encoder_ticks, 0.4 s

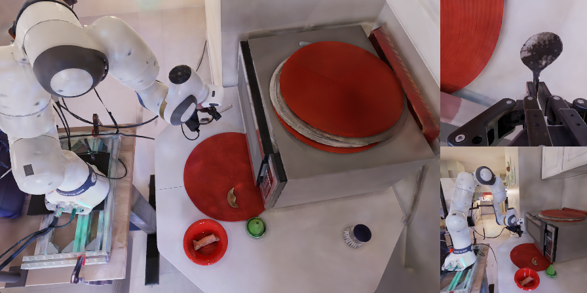R joints 20 21 4 -142 -24 184 17, 477 269 74, 28 19 -94, -55 84 0, 10. Camera 459 -368 1028, 3 46 -89, 100 -8 -1
2277,2292,2092,427,1771,4145,2238,10

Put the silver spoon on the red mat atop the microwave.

2278,2296,2092,432,1772,4147,2240,0
